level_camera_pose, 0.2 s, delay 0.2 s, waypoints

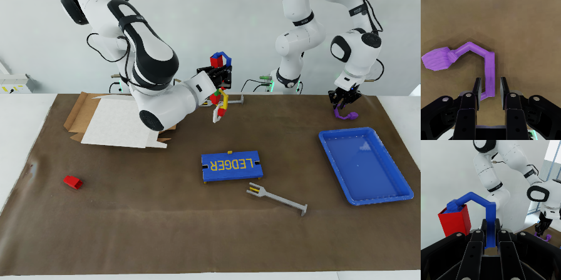R 67 531 665, 60 13 79, 80 -12 -59, 14. L 612 834 793, 10 100 0, -99 10 9, 27. Camera 876, 2 82 58, 100 -2 0
R517633416560513579580488441014 L653709448510600500401510509027

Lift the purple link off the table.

R517633416560513579580488441000 L654714448511599499401511508028
